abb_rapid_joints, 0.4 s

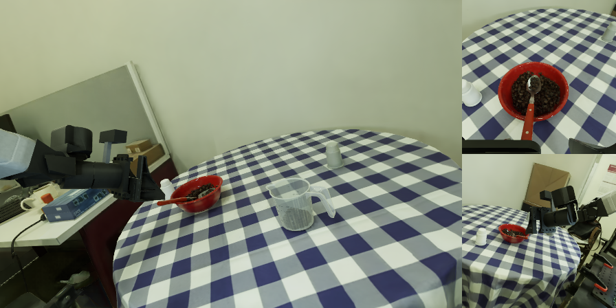R joints 23 104 58 11 29 19, 450 119 117, 84 -16 -51, -19 -98 0, 74. Camera 127 -388 334, 77 56 -30, 49 -82 -29
MoveAbsJ [23.4,104.3,57.9,10.8,28.8,19.1], vmax, fine, tool0;
g_MoveTo 74.0;

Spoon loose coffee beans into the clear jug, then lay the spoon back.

MoveAbsJ [24.1,107.6,58.3,12.3,31.2,20.6], vmax, fine, tool0;
